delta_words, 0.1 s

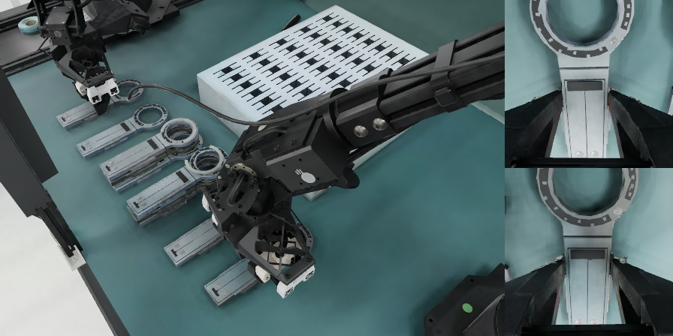R -3 493 251, 0 100 0, 62 1 -79, 32. L -277 495 559, 0 100 1, 62 1 -79, 32. Camera 510, -1 77 64, 100 1 0

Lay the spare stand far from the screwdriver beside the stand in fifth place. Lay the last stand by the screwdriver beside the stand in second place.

R left 2 up 1 near 1 tipaway 0 close 32 L left 1 down 1 tipaway 0 close 32
